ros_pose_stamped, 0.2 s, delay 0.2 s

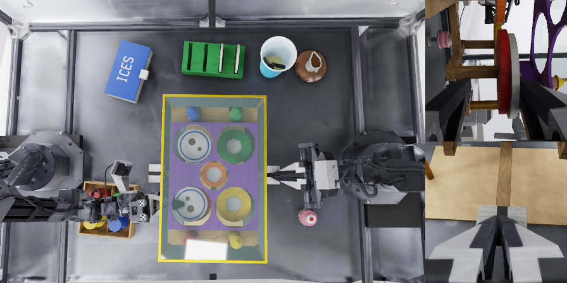R -22 -158 132, -6 88 -47, 100 7 -1, 0. L -86 76 155, 9 -100 1, 1 1 100, 39. Camera -2 -7 865, 9 1 -100, 0 -100 -1
right_pose: {position: {x: -0.0223, y: -0.1580, z: 0.1322}, orientation: {x: -0.588, y: -0.625, z: -0.349, w: 0.377}}
right_gripper: {position: 0.0000}
left_pose: {position: {x: -0.0859, y: 0.0756, z: 0.1554}, orientation: {x: 0.702, y: 0.034, z: 0.029, w: 0.711}}
left_gripper: {position: 0.0388}

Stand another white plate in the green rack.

right_pose: {position: {x: -0.0223, y: -0.1579, z: 0.1322}, orientation: {x: -0.588, y: -0.625, z: -0.349, w: 0.377}}
left_pose: {position: {x: -0.0885, y: 0.0934, z: 0.1535}, orientation: {x: 0.708, y: 0.031, z: 0.025, w: 0.705}}
left_gripper: {position: 0.0380}
